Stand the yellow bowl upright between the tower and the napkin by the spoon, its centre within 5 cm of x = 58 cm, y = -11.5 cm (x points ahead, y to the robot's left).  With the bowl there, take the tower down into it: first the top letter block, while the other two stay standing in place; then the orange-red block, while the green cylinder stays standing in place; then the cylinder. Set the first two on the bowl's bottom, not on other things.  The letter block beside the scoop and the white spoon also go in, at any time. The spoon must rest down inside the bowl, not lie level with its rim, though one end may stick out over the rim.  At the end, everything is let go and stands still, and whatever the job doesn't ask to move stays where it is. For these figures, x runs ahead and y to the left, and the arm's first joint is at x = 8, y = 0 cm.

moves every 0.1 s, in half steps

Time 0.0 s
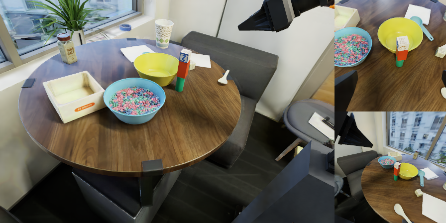C542 R548532366435563542555500584086

R499504506498504499500
R498512523490512498500
R496524547481524493500
R496538571473536492500
R501552589467548491500
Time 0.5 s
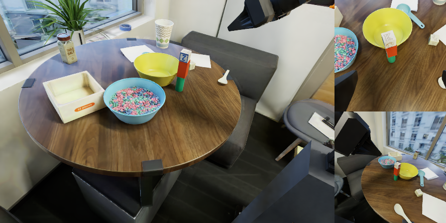C542 R547537375445571544567506574086

R507568604462558491500
R516582613460564491500
R529596619459568488500
R543604617461572489500
R554612608464572488500
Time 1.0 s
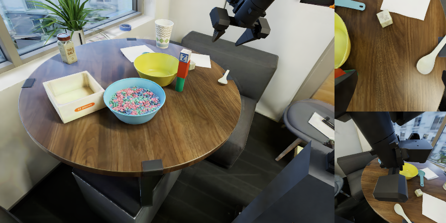C542 R555562405481591537598514516086

R562612599466572487500
R567608584470566488500
R567600566476560489500
R558586551480550491500
R546564534486538491500
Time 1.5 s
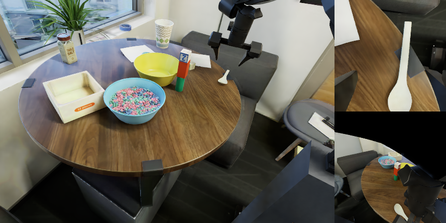C542 R571587423506598519593502463086

R528538520492522494500
R512514508498508499500
hold
hold
hold
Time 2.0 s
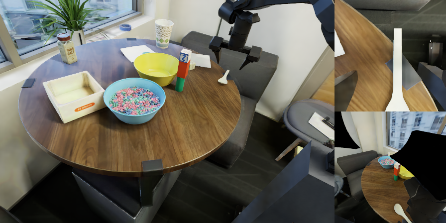C542 R573591424508598517590500457086

hold
R500508504501500498460
R500516504503498499460
R502524505503498499460
R502526505501500498481
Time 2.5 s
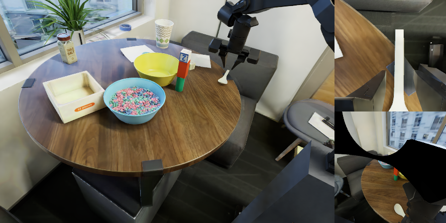C542 R573594425509598518591500458029

R503524503
R503526503
R504524502
R503522503
R502514501500500500469
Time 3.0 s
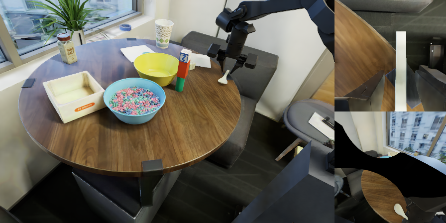C542 R573599426509598518590500457023

R500506500500500500469
R500502500500500500485
R500500500500500500493
R500502500500500500493
R500502500500500500493
R496476500504496502493
R491452500505494504493
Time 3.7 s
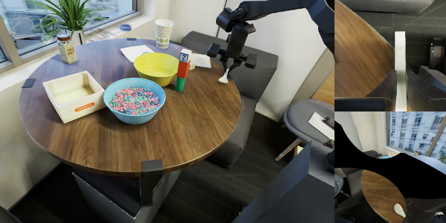C542 R573597426508598520591501458007

R473430501513486510494
R459420503517480516494
R451422502518476517494
R448424503520476518494
R444426503520476518494
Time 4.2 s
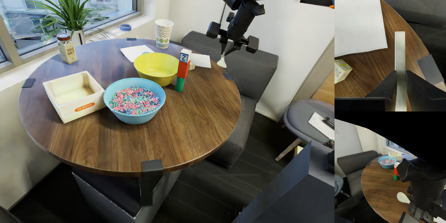C542 R564580427493594532595516474007

R439428503520476518493
R435428503520476518494
R432424504519476520494
R435428503518478517494
R437434502516480514494
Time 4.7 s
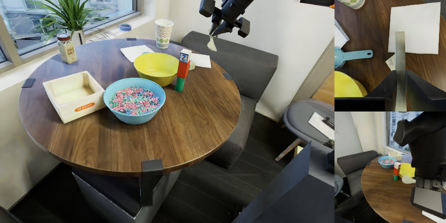C542 R545560428468584544594535500007

R464462501509490509494
R488486501
R500504500
hold
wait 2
R473510501505492498494
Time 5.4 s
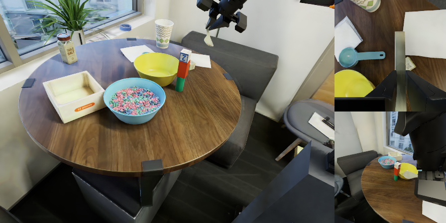C542 R542557428465582545593538504007

R402532497519468491494
R321562482536442484494
R266586449548426478494
R258594419551426480494
R297584406547438484494
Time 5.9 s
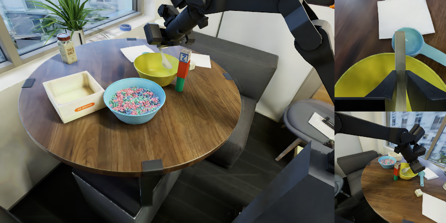C542 R499573419452573548581517555007

R371558427533460491494
R452522471514484498494
R492502498
R502498505
hold
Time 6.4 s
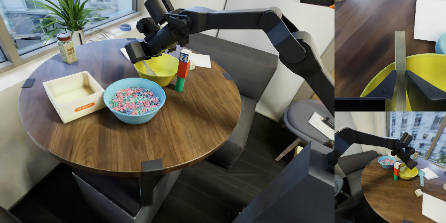C542 R483581410446568549571505571007

hold
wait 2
R501506498503498495494
R502516496507496490494
R500520496509496489494
R502520496508496493494
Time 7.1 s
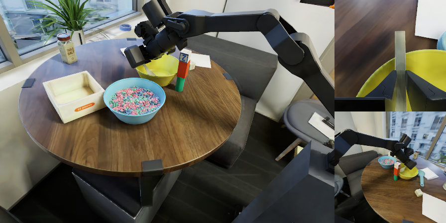C542 R483583409448569550569500572007

R501518498504498495494
R500514500
R499506502501500498514
R500506500501500498513
R500500500500500500512
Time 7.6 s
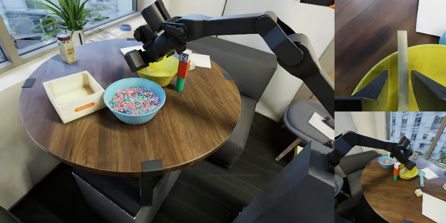C542 R483586409449569551569497573021

hold
hold
hold
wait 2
R509482500498502504500
R517466501497504507500
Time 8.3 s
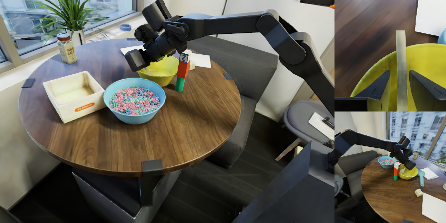C542 R484584409449569551569498572019

R526444516494508517500
R531436528492510523500
R536434541493512525518
R536436545493512525518
R532442546492510523518
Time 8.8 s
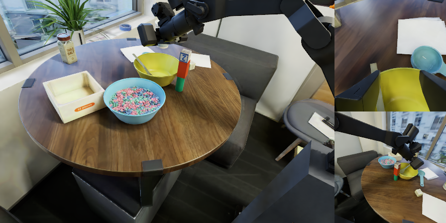C542 R492568418441561553574516565040

R528446544492508518508
R516468527497504512506
R506490507
R499502497
hold
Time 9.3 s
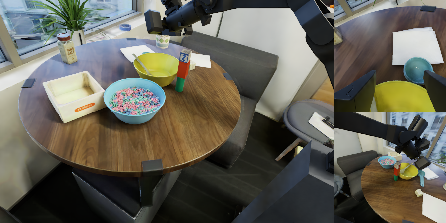C542 R495563422438558553575523562048

hold
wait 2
R545536521495504482500
R654612553483510450500
R748668559471512425500
R673612531479506451500
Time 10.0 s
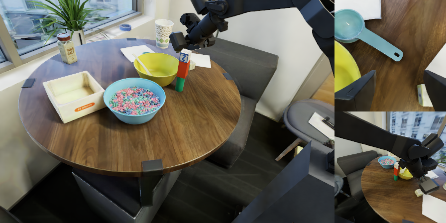C542 R527584431464581547583504556048

R608562504485502471500
R540522494492500490500
R524514500496502494500
R504504502
R496500498
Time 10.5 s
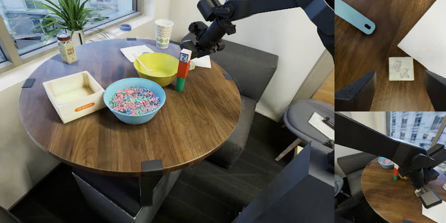C542 R535588430470585543582500557048

hold
hold
hold
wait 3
R497506503500498500500
R497516507500496500500
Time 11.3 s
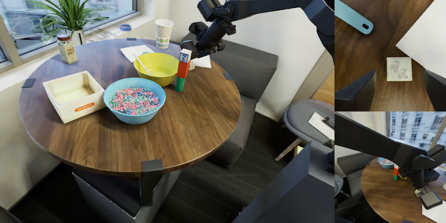C542 R535589430471586543582500557048

R494522508500494500500
R494520508500494500500
R494520508
R494520508
R494518508
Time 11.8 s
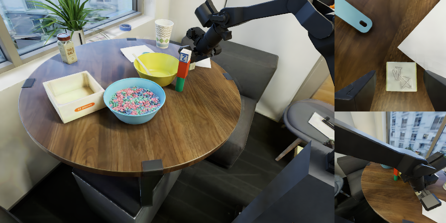C542 R534595432470586541581500559048

R497518507
R498510504500500500476
R497504501500500500476
R500500500500500500490
hold
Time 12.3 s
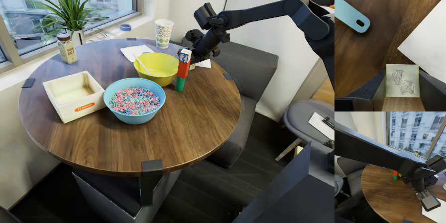C542 R533597433470586541581500559028

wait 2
R492474498504496502506
R485448495505494504500
R464424488507490508500
R448412483510486511500
R435410479512484512500
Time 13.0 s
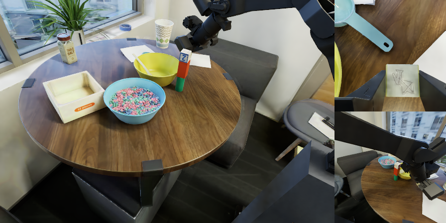C542 R525582430461581543576501565028

R432412480512484512500
R435422479511486509500
R438432478509488509500
R464464488505494504500
R488488497
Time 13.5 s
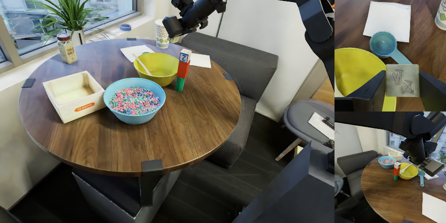C542 R511566426451575545569501573028

hold
hold
hold
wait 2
R487514494498490499500
R456548475497466501500
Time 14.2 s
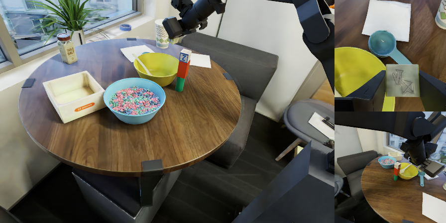C542 R511567426452575544568501573028

R427584453497440503500
R413604436500426504500
R425594434501430507500
R453560454501452507500
R481524480500478504500
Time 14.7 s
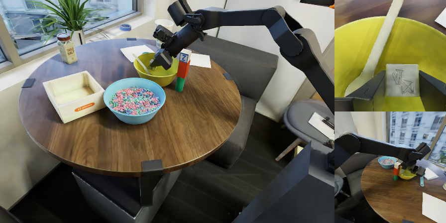C542 R494589412433573510520505598028

R496502498
R499496502
hold
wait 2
R503508497504494495500
R504520495509488489500
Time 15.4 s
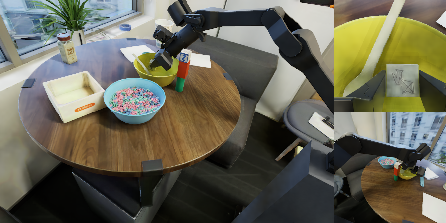C542 R494589412433574510518503598028

R503526497507490490500
R501524498505496494500
R500514500501500498514
R501506498500500500510
hold
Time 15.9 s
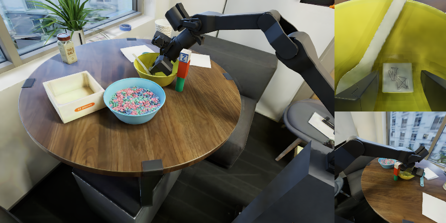C542 R494593411436576509514499599038

R502500501500500500495
hold
hold
hold
hold
R508480502496510500500
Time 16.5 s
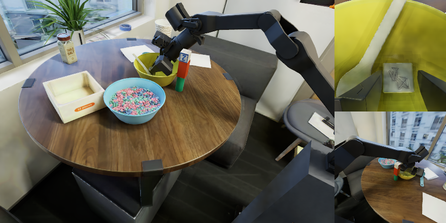C542 R494593411436576510515500599036

R518458504490520502500
R520448509489532504500
R519452511487536505500
R518456513485538504500
R518454513485536504500
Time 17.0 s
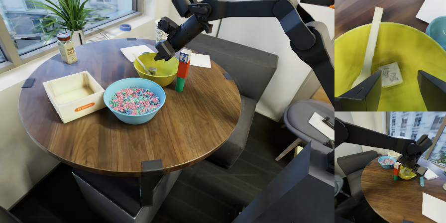C542 R499581413438576519541511591036

R517450515487536505496
R518450517487538505500
R510470511492524503500
R505488504497508501500
hold
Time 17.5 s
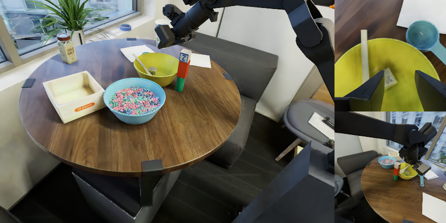C542 R502573416441576527558517579030

hold
hold
R507506499494504499500
R531514499479516497500
R557524495464530497500
R577528491453542496500
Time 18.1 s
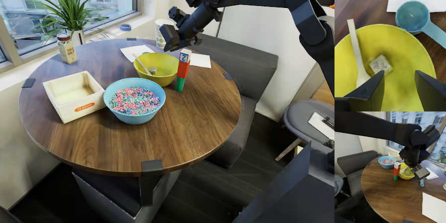C542 R509576415446581522569528567030

R578526488451546497500
R568522487458540496500
R543514489472528498500
R519506493487512499500
R503500497
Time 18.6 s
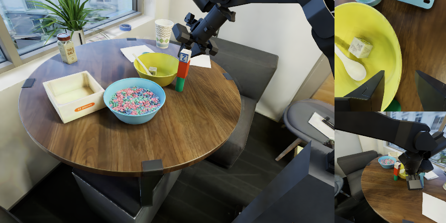C542 R521580413452587514583540538030

R500496500
hold
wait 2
R496510500498502499500
R491520500496506498500
R487526499495508497500
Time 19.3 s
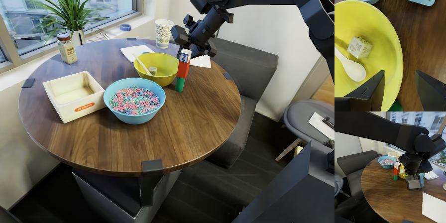C542 R520582413452587513584540537030

R489524499495508497500
R494512499
R493512501
R490514502
R490514502
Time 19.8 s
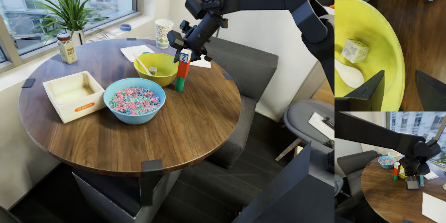C542 R518586413454588513586540533030

R490512502
R492512503
R492512503
R495506502500500500470
R497502501502500501470
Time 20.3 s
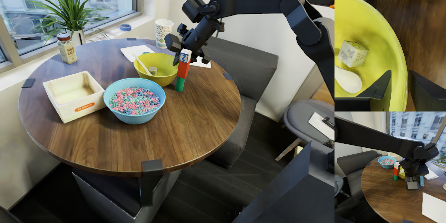C542 R516589413454588513585540533010

R500498500502500501483
hold
hold
hold
R500488500
